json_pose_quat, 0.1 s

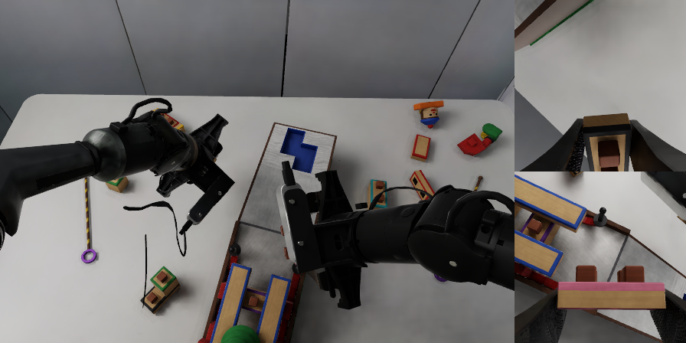R 192 -56 188, 35 48 -80, 87 16 47, 63. L 390 109 109, 53 -12 -84, -62 61 -48, 31. Camera -35 5 665, 58 1 -81, 1 -100 0
{"right": {"position": [0.192, -0.056, 0.188], "rotation": [0.004, -0.568, -0.761, -0.312], "gripper": 0.063}, "left": {"position": [0.390, 0.109, 0.109], "rotation": [0.225, -0.403, 0.870, -0.174], "gripper": 0.031}}

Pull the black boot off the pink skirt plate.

{"right": {"gripper": 0.049}, "left": {"position": [0.385, 0.154, 0.054], "rotation": [0.150, -0.306, 0.940, 0.014], "gripper": 0.017}}
